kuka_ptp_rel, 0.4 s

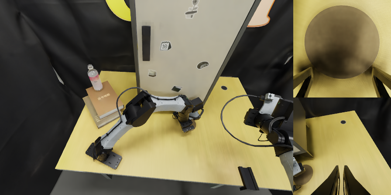R joints 5 69 69 -35 0 0, 367 -277 290, 82 8 -57, 10 -100 0, 9. L joints -44 135 108 -53 0 2, 358 -34 14, 13 -13 -98, -72 -69 0, 94. Camera -111 1 781, 58 26 -77, 41 -91 0

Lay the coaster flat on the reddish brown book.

R: GRIP(9.6)
L: PTP_REL {A1 -0.05, A2 3.58, A3 6.65, A4 -2.98, A5 -0.01, A6 -0.05}
L: GRIP(94.8)
